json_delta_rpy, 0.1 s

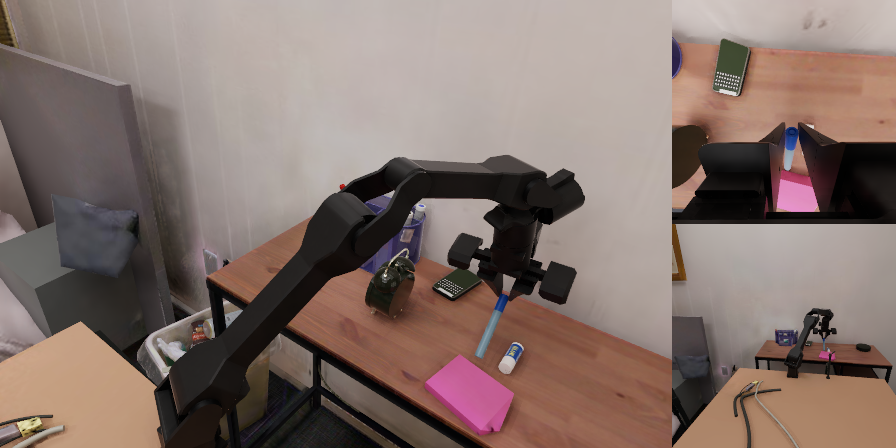R 486 -217 102, 30 0 -95, 4 -100 1, 13. Camera -196 -361 604, 69 51 -51, 60 -80 2

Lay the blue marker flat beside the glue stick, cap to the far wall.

{"arm": {"position": {"x": -0.5, "y": 0.1, "z": -4.1}, "rotation": {"roll": 0.3, "pitch": 0.4, "yaw": -0.4}, "grip": 0.11}}
